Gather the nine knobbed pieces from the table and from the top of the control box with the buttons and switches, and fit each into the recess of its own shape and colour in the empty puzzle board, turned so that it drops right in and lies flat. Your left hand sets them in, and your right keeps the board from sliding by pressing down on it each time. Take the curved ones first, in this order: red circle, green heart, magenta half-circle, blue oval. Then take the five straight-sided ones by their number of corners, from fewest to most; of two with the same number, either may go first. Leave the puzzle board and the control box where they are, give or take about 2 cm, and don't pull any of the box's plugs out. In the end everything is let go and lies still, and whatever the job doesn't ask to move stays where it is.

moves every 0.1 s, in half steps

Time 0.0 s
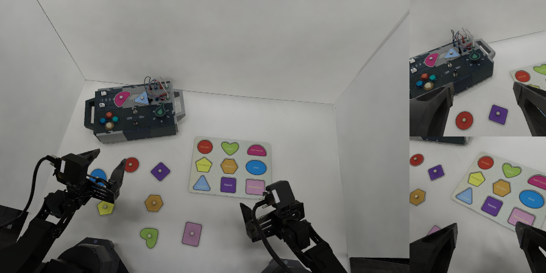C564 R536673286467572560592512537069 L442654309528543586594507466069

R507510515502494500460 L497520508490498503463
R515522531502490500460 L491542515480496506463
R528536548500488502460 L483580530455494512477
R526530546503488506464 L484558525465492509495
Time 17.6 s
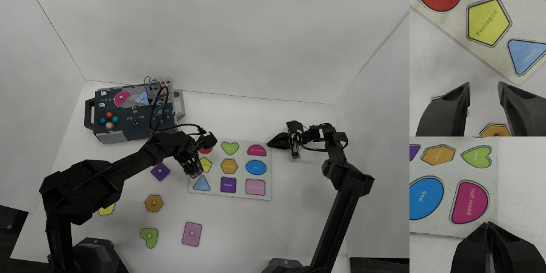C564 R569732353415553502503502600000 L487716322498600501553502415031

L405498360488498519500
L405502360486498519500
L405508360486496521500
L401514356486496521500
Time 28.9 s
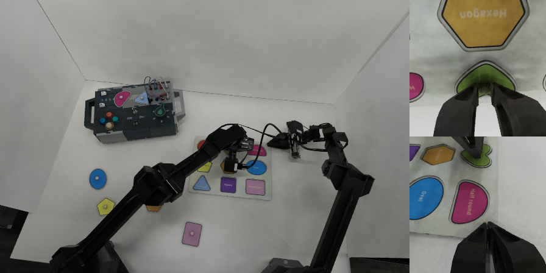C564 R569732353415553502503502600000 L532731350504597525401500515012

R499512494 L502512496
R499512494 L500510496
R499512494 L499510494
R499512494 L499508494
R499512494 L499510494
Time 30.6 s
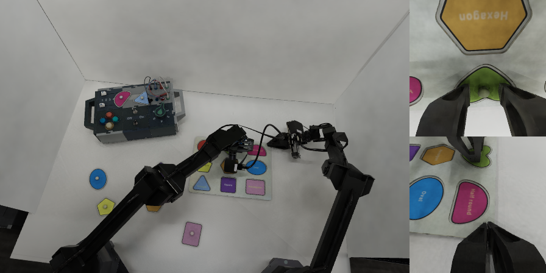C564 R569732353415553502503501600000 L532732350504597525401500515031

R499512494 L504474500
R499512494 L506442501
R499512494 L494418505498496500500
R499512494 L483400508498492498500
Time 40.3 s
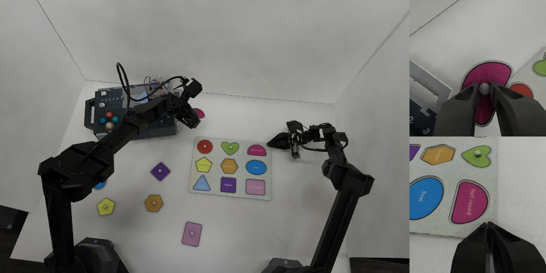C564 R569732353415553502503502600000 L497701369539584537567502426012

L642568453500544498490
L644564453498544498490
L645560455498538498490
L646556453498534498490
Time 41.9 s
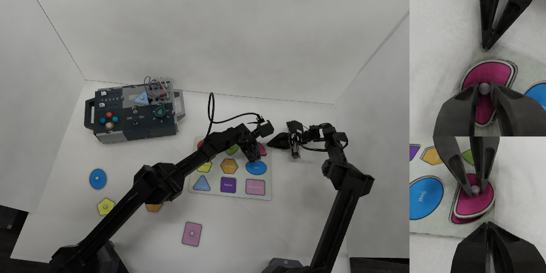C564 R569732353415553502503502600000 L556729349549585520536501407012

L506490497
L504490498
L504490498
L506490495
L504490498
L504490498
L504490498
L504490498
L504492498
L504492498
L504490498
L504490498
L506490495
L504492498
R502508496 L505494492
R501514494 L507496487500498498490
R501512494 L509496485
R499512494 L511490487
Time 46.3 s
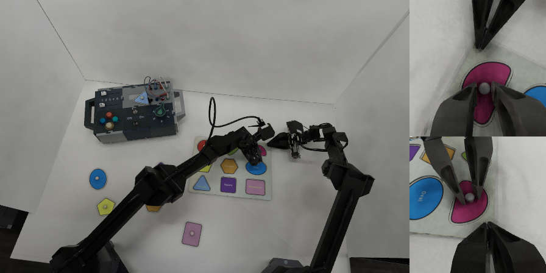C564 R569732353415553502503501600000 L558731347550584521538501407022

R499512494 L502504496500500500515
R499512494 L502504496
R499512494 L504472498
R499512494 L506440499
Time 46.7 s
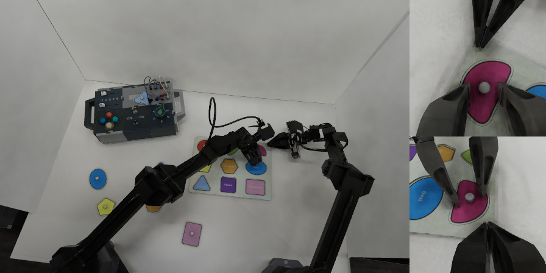C564 R569732353415553502503501600000 L557731347549585520538500407030

R499512494 L492424497
R499512494 L478410498
R499512494 L437422492504504498500
R499512494 L398438487
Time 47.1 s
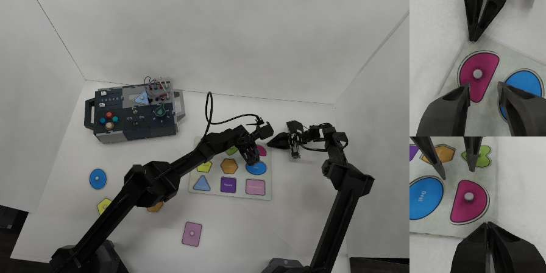C564 R569732353415553502503501600000 L551722343549585518534500406030

R500506498 L366452488500502500500
R500500500 L348460487500500500500
L342474480498502502500
L345480474498504504500
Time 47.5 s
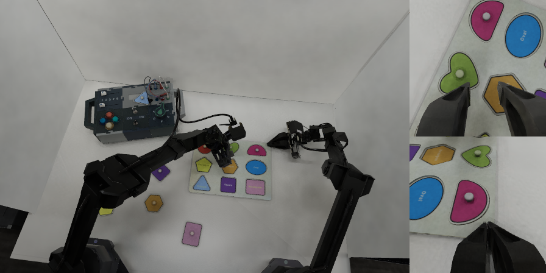C564 R569732353415553502503501600000 L525717340548586516530501405030

L347486469496504504500
L347490467497504506500
L344494466497504506500
L344496466495506507500
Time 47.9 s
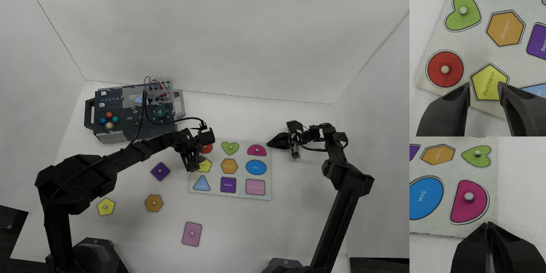C564 R569732353415553502503501600000 L499716334545588513525502403030

L344500464495506507500
L346504461495506507500
L346504459495506507500
L348506459495506507500
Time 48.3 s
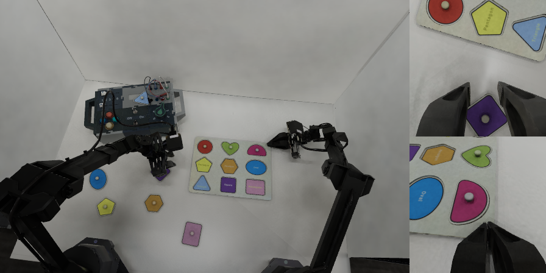C564 R569732353415553502503501600000 L472715329542590510519502402030

L348508457493506507500
L350510457493508507500
L349510455493508507500
L349512453495508507500
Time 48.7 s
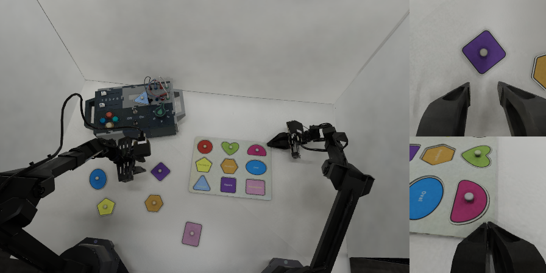C564 R569732353415553502503501600000 L446716324538592507514502401030

L351516453494506505500
L353518453492506505500
L355524453492504503500
L359526452492504503500
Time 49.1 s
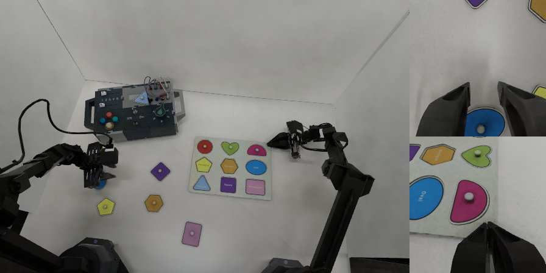C564 R569732353415553502503501600000 L419717319534594506509503400030

L382534458492502501500
L403538470492500499500
L442540485494500497500
L473544494494500497500
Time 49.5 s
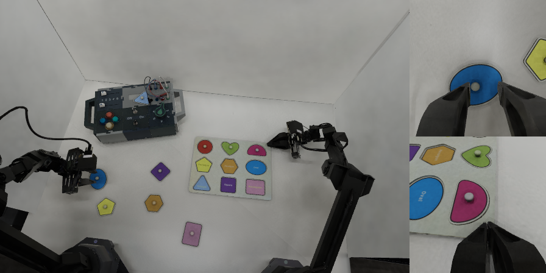C564 R569732353415553502503501600000 L404722316533594505509502400030

L493532495494500497500
L501520494496500496500
L503512492496500496500
L505510492
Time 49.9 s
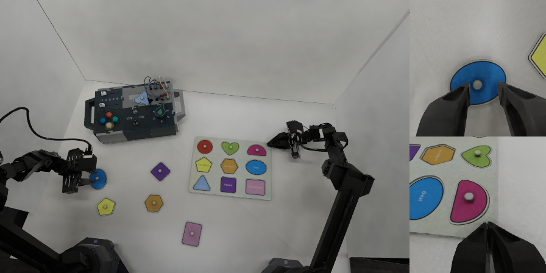C564 R569732353415553502503501600000 L403724317533594504509502400030

L505510490495500494500
L505510490495500494500
L505510490495500494500
L505510488496500496500
L505510490494498497500
L503510490494500497500
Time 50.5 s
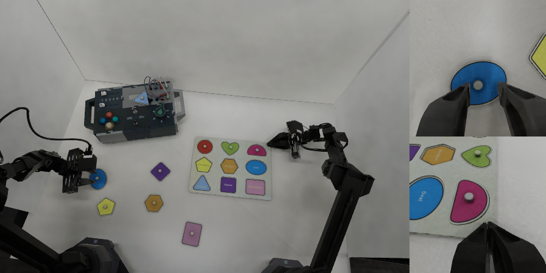C564 R569732353415553502503501600000 L403724317533594505508502400030

L503510488496500496500
L505510488496500496500
L505510488496500496500
L507510487493500495500
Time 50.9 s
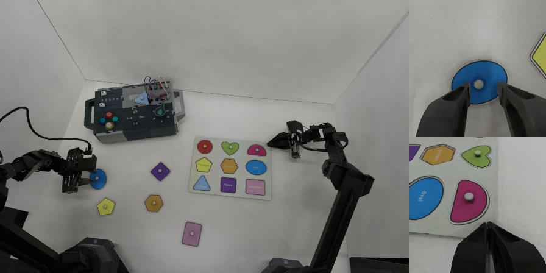C564 R569732353415553502503501600000 L403724317533594505508502400030

L507510487493500495500
L504518496493498495500
L503526506496498496500
L503532506
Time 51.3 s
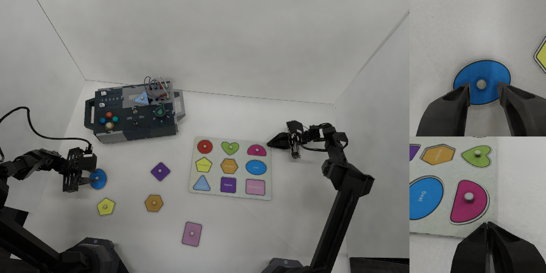C564 R569732353415553502503501600000 L402726319533594505509502400030

L502536504496500496500
L504536498496502496500
L507534491496500496500
L509530489496500496500
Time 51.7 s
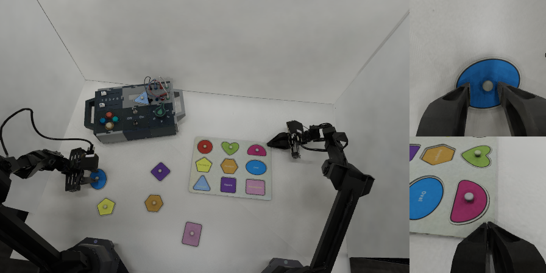C564 R569732353415553502503501600000 L402730320533594505509502400030

L507528487496500496500
L509522487493500495500
L509514487493500495500
L507510489496500496500
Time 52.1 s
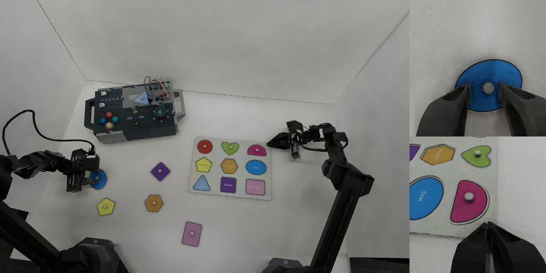C564 R569732353415553502503501600000 L402732320533594505509502400030

L507510489
L507510489496500496500
L509510487496500496500
L509510487496500496500
L509510487496502496500
L509510485493502495500
L509510485493502495500
L509510487495500494500
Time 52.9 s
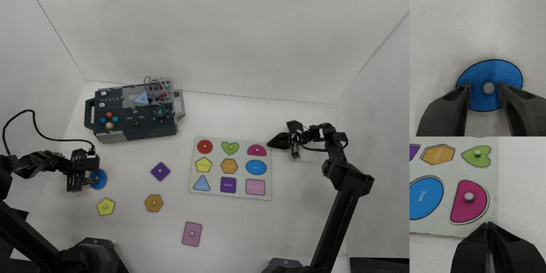C564 R569732353415553502503501600000 L402732320534594505509502400030

L507510487496500496500
L507510487496500496500
L507510485494500497500
L509510485494500497500
L506510477494500497500
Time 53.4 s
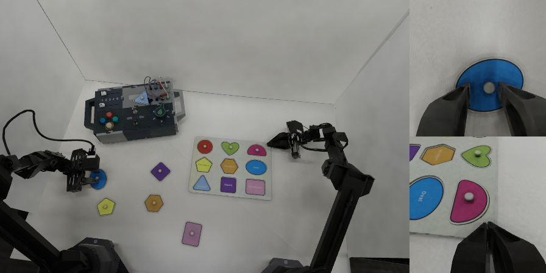C564 R569732353415553502503501600000 L402732320533594505509502400030

L503510470496500496500
L503510468496500496500
L503508470495500494500
L509506483495498494500
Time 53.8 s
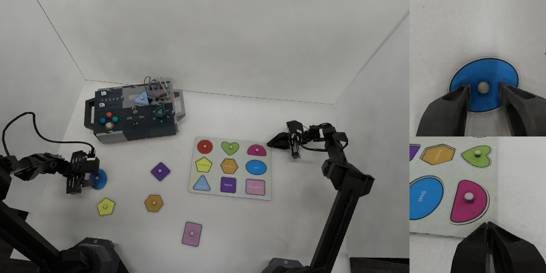C564 R569732353415553502503501600000 L402733318533594505508502400030

L516506495496498496500
L517506492494498497500
L515506489494500497500
L511508489496500496500
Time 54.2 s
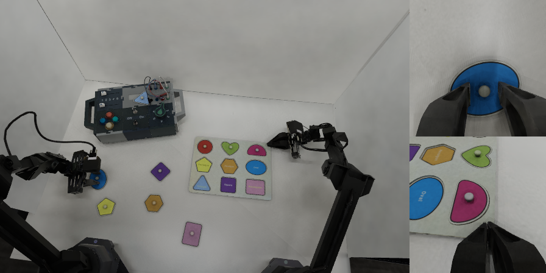C564 R569732353415553502503501600000 L403733319533594504509501400030

L507508487
L507506487
L507508487496500496500
L509508487496500496500
L507506487
L507508485496500496500
L507506487496500496500
L507508485496500496500
L507508485496500496500
L509508485496500496500
L509508485496500496500
L507508485494500497500
L509508485493500495500
L509506485496500496500
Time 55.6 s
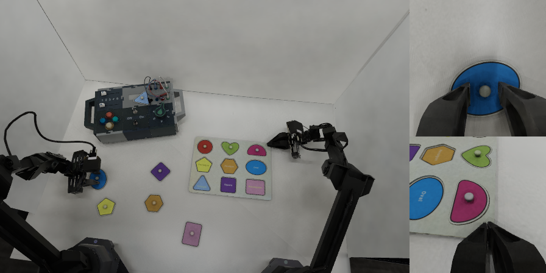C564 R569732353415553502503501600000 L403733319533594505509502400030

L507506487
L509508487496500496500
L509508485496500496500
L509508485496500496500
L509508485493500495469
L509508485494502497469
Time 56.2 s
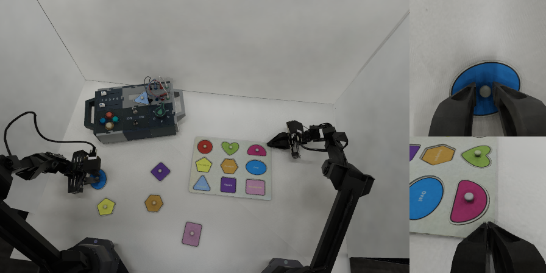C564 R569732353415553502503501600000 L403733319533594505509502400015

L507508485496500496483
L507508485496500496489
L507506487496500496489
L507508485496500496489
L505482490496500496490
L504456496496500496490
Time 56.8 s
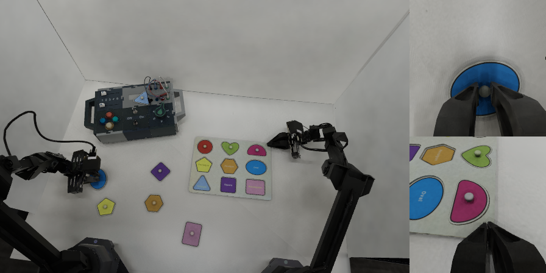C564 R569732353415553502503501600000 L403731319534594504509501400012

L520446498
L536450499498498496490
L576462499498492496490
L612472496496488496490
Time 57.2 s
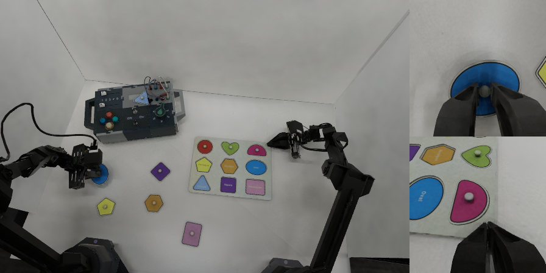C564 R569732353415553502503501600000 L410722321533594506513502401012

L641482502496482496490
L655490502496476498490
L657496502496470498490
L657498502498466498490
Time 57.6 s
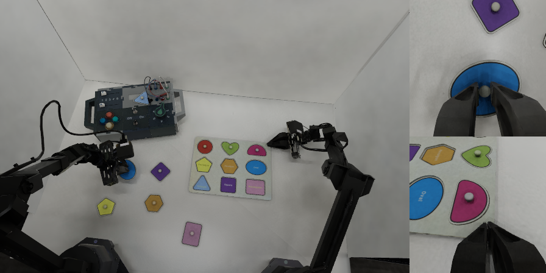C564 R569732353415553502503501600000 L436719324532594511530502404012

L652506499498464498490
L650516497498466498490
L648516499498466500490
L647514507496466502490
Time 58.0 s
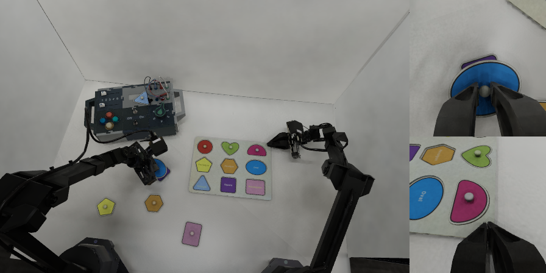C564 R569732353415553502503501600000 L463719325529594519553501415012

L650512513498468502490
L650512515500470504490
L650514515500472504490
L648512517501474506490
